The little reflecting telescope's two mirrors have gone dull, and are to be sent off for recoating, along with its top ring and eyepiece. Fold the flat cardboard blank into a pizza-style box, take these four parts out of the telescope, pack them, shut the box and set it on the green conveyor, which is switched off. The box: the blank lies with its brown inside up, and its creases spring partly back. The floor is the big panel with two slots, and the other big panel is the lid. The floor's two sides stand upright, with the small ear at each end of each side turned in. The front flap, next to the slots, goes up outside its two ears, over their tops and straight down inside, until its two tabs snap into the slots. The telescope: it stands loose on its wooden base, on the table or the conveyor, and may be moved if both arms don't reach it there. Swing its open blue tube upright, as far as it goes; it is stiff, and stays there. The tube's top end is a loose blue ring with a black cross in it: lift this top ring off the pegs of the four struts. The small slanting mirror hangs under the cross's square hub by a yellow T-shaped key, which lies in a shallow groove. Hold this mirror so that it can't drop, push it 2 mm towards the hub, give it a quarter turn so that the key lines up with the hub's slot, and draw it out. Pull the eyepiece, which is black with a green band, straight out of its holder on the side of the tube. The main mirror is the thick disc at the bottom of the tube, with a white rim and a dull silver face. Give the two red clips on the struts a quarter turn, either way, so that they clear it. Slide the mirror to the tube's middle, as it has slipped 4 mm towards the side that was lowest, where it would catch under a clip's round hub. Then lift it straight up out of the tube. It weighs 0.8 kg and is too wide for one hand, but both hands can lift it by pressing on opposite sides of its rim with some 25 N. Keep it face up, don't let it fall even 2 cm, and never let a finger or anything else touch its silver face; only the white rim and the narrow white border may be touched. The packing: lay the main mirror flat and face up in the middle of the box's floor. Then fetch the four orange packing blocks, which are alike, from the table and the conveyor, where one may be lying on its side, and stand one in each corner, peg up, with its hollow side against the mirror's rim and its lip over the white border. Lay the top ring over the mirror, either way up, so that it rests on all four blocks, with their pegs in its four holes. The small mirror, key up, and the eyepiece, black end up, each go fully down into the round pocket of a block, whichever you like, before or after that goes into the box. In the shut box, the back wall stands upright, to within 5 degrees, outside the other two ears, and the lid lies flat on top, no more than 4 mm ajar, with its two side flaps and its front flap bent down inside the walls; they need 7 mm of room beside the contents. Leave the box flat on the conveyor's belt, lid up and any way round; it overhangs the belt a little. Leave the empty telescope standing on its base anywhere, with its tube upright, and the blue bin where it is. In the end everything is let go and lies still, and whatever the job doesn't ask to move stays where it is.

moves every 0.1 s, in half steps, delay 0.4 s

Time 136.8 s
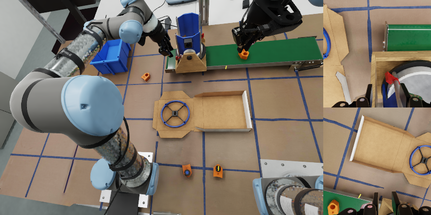C562 R545621357482598500405483474022 L479661404531595498507500600042

R498500506500498500500
R496500524502490500500
R490504553504480502500
R483510590506466503500
R474518627510452505500
R467528659513440507500
R459542688517430509500
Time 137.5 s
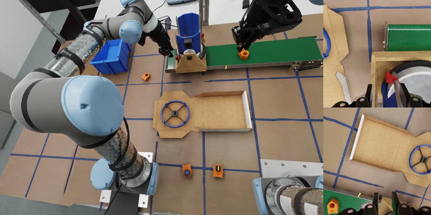C562 R545621360482598501406483472022 L479661404531595498507500600042

R453558709519420508500
R450576723521414508500
R447594729523410508500
R445610729525408508500
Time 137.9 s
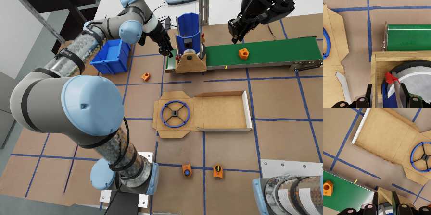C562 R543623373480598501412482455022 L479661404531595498507500600042

R444624721525410508500
R445634709525412508500
R447636689525418508500
R451634667523426506500
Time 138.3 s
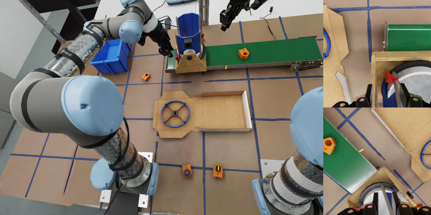C562 R536632403475597501437485423022 L479661404531595498507500600042

R457624638520434504500
R465606609516446505500
R472580577512460503500
R482554548508474501500
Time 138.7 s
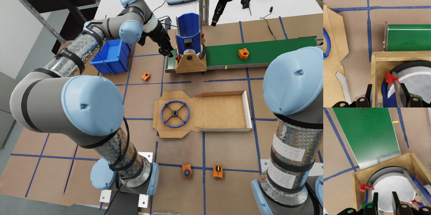C562 R531646425472596502465492407022 L479661404531595498507500600042

R488532527504486502500
R493518513502494500500
R497508506
R496504502
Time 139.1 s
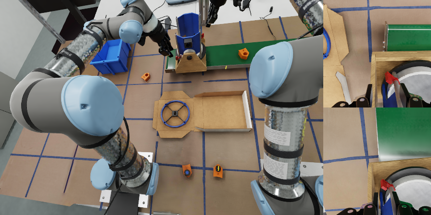C562 R526659440469595502490499401022 L479661404531595498507500600042

hold
hold
hold
hold
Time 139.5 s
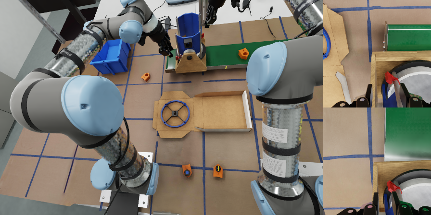C562 R526661442469595502493500400022 L479661404531595498507500600042

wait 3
R500500498500498500478 L502500494500498500460
R500502498500496500478 L505502490500496500460
R490510501500496500478 L513510489500496500460
R482516503 L523516486
